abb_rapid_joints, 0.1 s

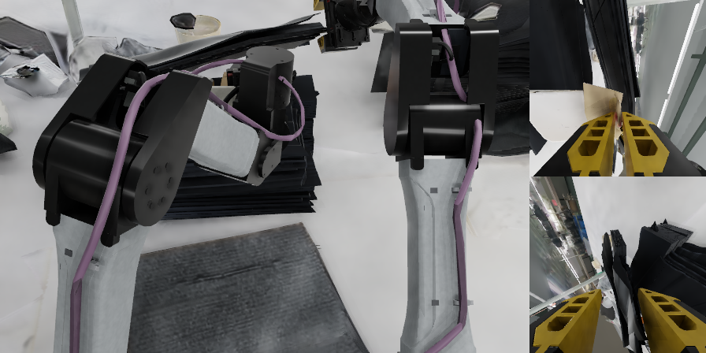R joints -6 132 127 -33 -24 82, 626 -172 303, 76 33 -57, -58 -7 -81, 46. L joints -32 113 66 38 -34 -97, 510 -35 282, 99 5 -13, 13 3 99, 8. Camera -257 32 742, 76 -9 -65, -12 -99 1
T_ROB_R: MoveAbsJ [-6.3,132.1,126.8,-33.1,-24.3,81.9], vmax, fine, tool0;
T_ROB_R: g_MoveTo 46.4;
T_ROB_L: MoveAbsJ [-31.9,112.9,66.3,37.7,-34.1,-96.7], vmax, fine, tool0;
T_ROB_L: g_MoveTo 8.4;

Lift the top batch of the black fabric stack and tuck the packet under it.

T_ROB_R: MoveAbsJ [-6.1,131.7,126.2,-32.2,-23.8,82.1], vmax, fine, tool0;
T_ROB_R: g_MoveTo 4.4;
T_ROB_L: MoveAbsJ [-29.9,116.6,75.4,28.2,-31.6,-96.3], vmax, fine, tool0;
T_ROB_L: g_MoveTo 0.0;
